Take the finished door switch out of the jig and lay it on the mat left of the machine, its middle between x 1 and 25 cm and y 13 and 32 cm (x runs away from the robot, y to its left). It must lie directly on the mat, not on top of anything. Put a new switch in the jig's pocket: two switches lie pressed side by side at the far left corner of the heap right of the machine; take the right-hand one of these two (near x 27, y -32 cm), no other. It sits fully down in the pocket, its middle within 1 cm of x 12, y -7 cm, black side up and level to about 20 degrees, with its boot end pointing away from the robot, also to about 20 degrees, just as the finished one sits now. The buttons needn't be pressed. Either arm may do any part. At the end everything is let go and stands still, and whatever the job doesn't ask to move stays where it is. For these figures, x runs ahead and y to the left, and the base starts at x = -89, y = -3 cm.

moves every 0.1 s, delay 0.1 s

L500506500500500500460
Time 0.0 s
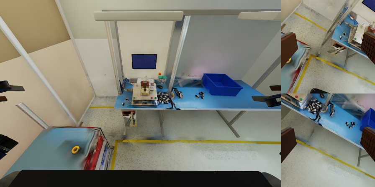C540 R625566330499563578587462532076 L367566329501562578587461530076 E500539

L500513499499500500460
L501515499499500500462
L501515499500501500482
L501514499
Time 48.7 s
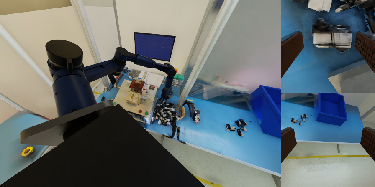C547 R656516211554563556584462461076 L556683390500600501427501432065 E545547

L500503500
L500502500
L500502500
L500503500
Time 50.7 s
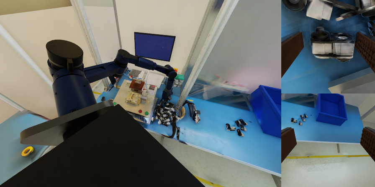C547 R656516211554563556584462461076 L557686389500600501427501432065 E545547

L502501498
L501501498
L501502498
L502501499
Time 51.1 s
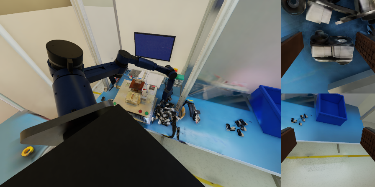C547 R656516211554563556584462461076 L558687388500600501427501432065 E545547

L502501498
L502501498
L501502498
hold
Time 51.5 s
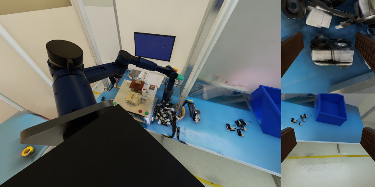C547 R656516211554563556584462461076 L559687387500600501427501432065 E545547

hold
hold
hold
L500500500500500500477
L500500500500499500477
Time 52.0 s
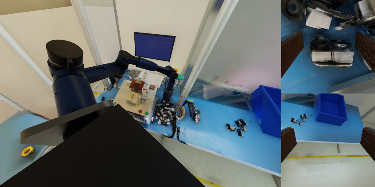C547 R656516211554563556584462461076 L559687387500600501427501432062 E545547

L500500500500500500484
L500500501500500500491
L500500501500500500491
L500500500500500500491
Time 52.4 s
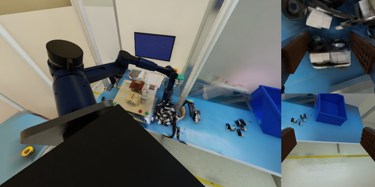C547 R656516211554563556584462461076 L559687387500600501427501432052 E545547

hold
L500497500
L500494500
L500489500
L500486500
L501492501
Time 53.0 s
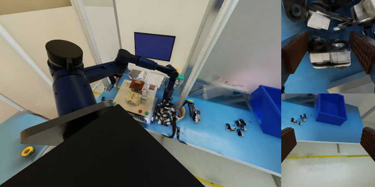C547 R656516211554563556584462461076 L559684386500600501427501432052 E545547

L501498501
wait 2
L500502500
L500504500
L499505500
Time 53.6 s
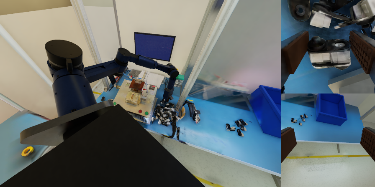C547 R656516211554563556584462461076 L559683387500600501427501432052 E545547

L499504500
L500503500
L500503500
L500503500
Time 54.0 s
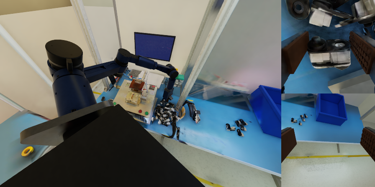C547 R656516211554563556584462461076 L559684387500600501427501432052 E545547

L500503500
L500503500
L500503500
L500502500
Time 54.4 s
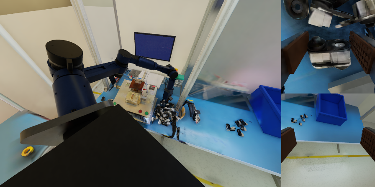C547 R656516211554563556584462461076 L559685387500600501427501432052 E545547

L500502499
L500503500
L500503500
L500503500
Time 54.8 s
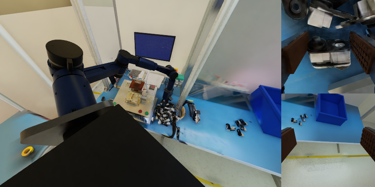C547 R656516211554563556584462461076 L559686387500600501427501432052 E545547

L500503500
L500502500
L500501500500500500514
L500501500500500500508
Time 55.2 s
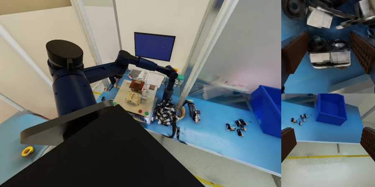C547 R656516211554563556584462461076 L559687387500600501427501432052 E545547

L500500500500500500505
hold
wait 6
L501501499500495500500
L502501499500491500500
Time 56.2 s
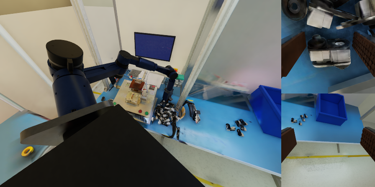C547 R656516211554563556584462461076 L559687387500600501428501430060 E545547

L502500498500492500500
L501500499500496500500
hold
hold
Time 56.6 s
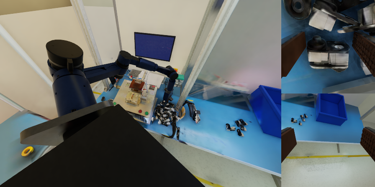C547 R656516211554563556584462461076 L559687387500600501435501424060 E545547

hold
L500500500500500500482
L500500500500500500482
L500501500500500500489
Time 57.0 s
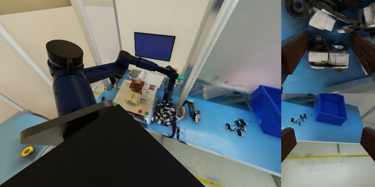C547 R656516211554563556584462461076 L559687387500600501435501424053 E545547

L500500500500500500491
L500500500500500500491
L500501500500500500491
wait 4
L500496500
L500493500
L501490500
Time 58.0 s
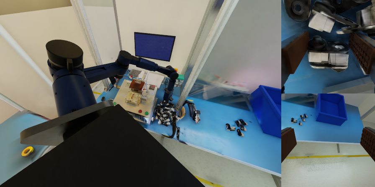C547 R656516211554563556584462461076 L559686386500600501434501424052 E545547

L500486500
L500491500
L500498501
hold
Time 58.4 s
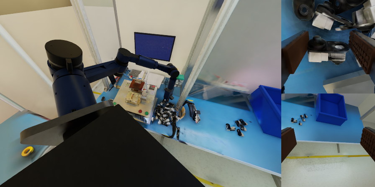C547 R656516211554563556584462461076 L560682386500600501434501424052 E545547

hold
L500491500
L500482500
L500477500
L499475499499500499490
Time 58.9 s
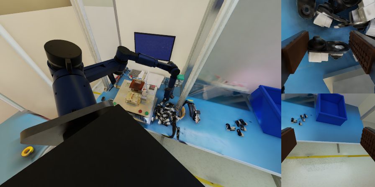C547 R656516211554563556584462461076 L559677386500600501435501424052 E545547

L498468496498499494490
L496463494497498490490
L493456492496497487490
L491451489496497485490
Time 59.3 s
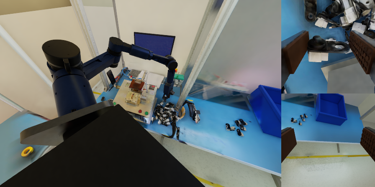C547 R656516211554563556584462461076 L558663383511599497436505423052 E545547

L489450490495497486490
L489451490495497485490
L483454490495497485490
L477456490495496485490
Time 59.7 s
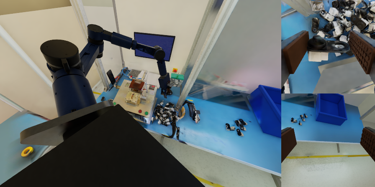C547 R656516211554563556584462461076 L554642376534594490441513420052 E545547

L475462492494497484490
L473469495493498484490
L468474496492497485490
L465477496492496485490
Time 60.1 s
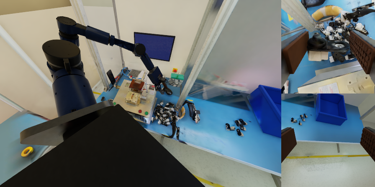C547 R656516211554563556584462461076 L545627372554583483446518418052 E545547

L462478497492496485490
L462483496492497488490
L475489499494496492490
L475488499494496491490
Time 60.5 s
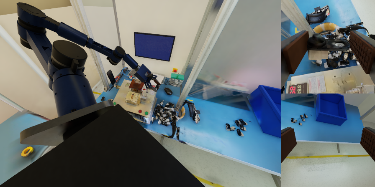C547 R656516212554563556584462461076 L530616369572565476454520414052 E545547

L468479495493497486490
L462480495491496486490
L463479496491496486490
L462480496492497486490
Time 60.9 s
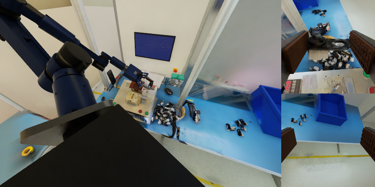C547 R656516212554563556584462461076 L517606366585544472460520411052 E545547

L462481495491497486490
L463482494491497486490
L464482494492497486490
L471487495494498490490
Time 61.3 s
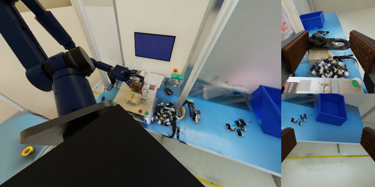C547 R656516212554563556584462461076 L502595363594519470467518407052 E545547

L478489496495499492490
L489494498497499496490
L497500499
hold
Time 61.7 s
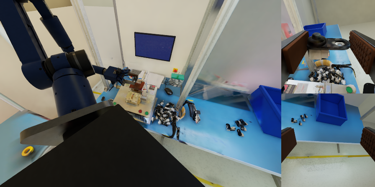C547 R656516212554563556584462461076 L494591362595508471470515406052 E545547

hold
hold
L499505502
L495517508
L490532513501500500490
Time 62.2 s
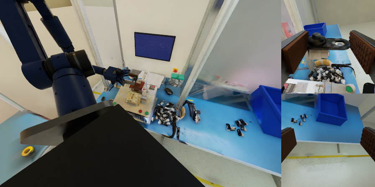C547 R656516212554563556584462461076 L494593363595508471470515406052 E545547

L487545514
L487553512501500501490
L488556508
L489553504
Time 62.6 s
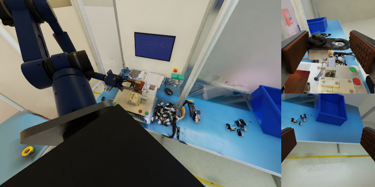C547 R656516211554563556584462461076 L488613369595510472471517406052 E545547

L492543500
L496526498500500500490
L499510499
L500502499
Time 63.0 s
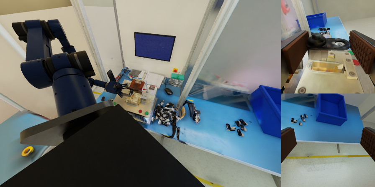C547 R656516211554563556584462461076 L486628370596510472471517406052 E545547

hold
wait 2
L502504501
L505510503500498500490
L505511502
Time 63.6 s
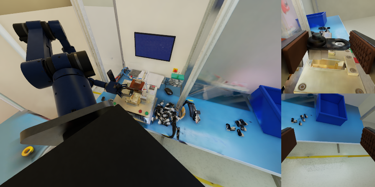C547 R656516211554563556584462461076 L486629370596511472471517406052 E545547

L502506500
hold
hold
hold
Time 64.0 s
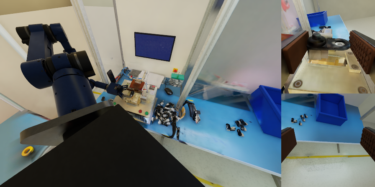C547 R656516211554563556584462461076 L487632370596510473472517406052 E545547

hold
L501501501
L502501501
L502501501500499500490
L501501501
L501502501
L501502501
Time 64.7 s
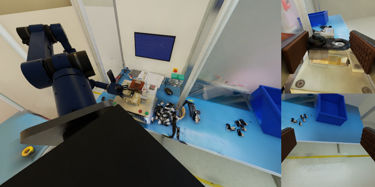C547 R656516211554563556584462461076 L487632371596510474473517405052 E545547

L500502500
L500503500
L501503501
L501502501
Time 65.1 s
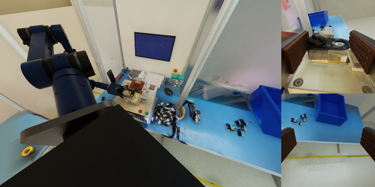C547 R656516211554563556584462461076 L487633371596510474473517405052 E545547

L500502500
hold
L500502501
L501503501
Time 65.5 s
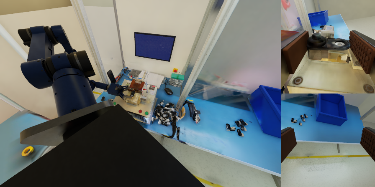C547 R656516211554563556584462461076 L487634371596510474473517405052 E545547

L501503500
L500502500
L500502501
L500503501
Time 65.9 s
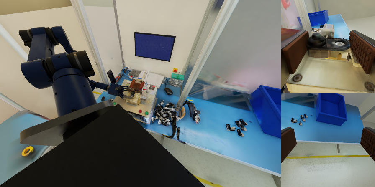C547 R656516211554563556584462461076 L487635371596510474473517405052 E545547

L500503501
L501503501
hold
hold
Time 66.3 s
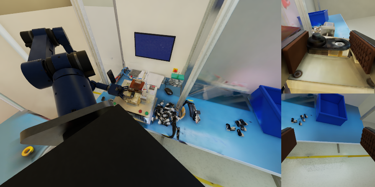C547 R656516211554563556584462461076 L487636371596510474473517405052 E545547

hold
hold
L500500500500500500514
L500500500500500500508
L500500500500500500505
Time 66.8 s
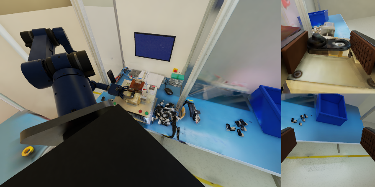C547 R656516211554563556584462461076 L488636371596510474473517405056 E545547

hold
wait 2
L497499500
L495497501
L491495501
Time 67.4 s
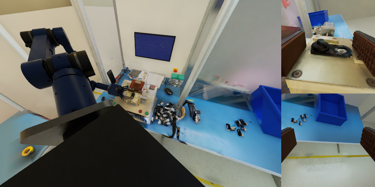C547 R656516211554563556584462461076 L487635372596510474473517405059 E545547

L488493501
L484491502
L482489502
L482490503
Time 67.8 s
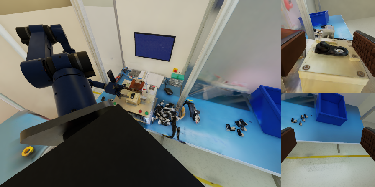C547 R656516211554563556584462461076 L481632373596510475473517405059 E545547

L483491502
L487494501
L491495502
L495498501
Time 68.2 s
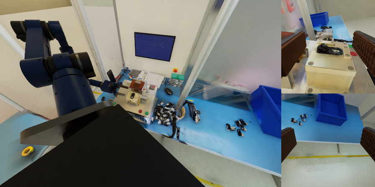C547 R656516211554563556584462461076 L475628373596510475473516405059 E545547

hold
hold
hold
hold
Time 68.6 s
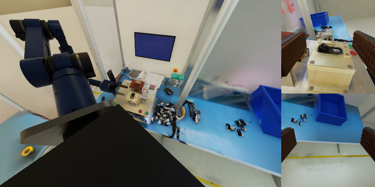C547 R656516211554563556584462461076 L474627374596510475473517405059 E545547

hold
hold
hold
hold
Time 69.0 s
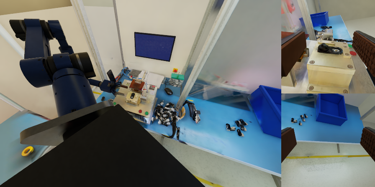C547 R656516211554563556584462461076 L474627374596510475473517405059 E545547

hold
hold
hold
hold
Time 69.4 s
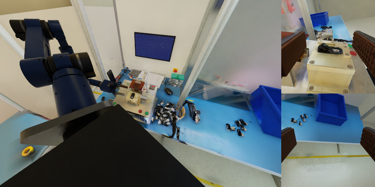C547 R656516211554563556584462461076 L474627374596510475473517405059 E545547

hold
hold
hold
hold
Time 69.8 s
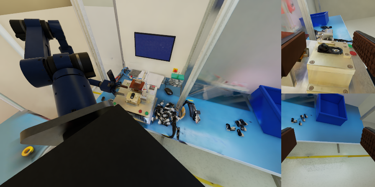C547 R656516211554563556584462461076 L474627374596510475473517405059 E545547

done
